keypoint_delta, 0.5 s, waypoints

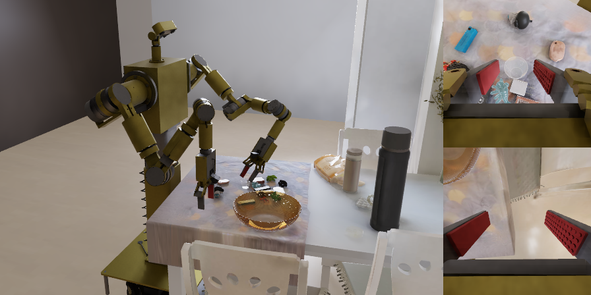R -57 734 1408, 0 100 -1, -35 -1 -94, 83. L 118 820 1837, -53 77 -36, -56 1 83, 57. Camera 871, 0 34 94, 100 0 0

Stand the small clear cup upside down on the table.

R500500500 L496505499497501502503501495
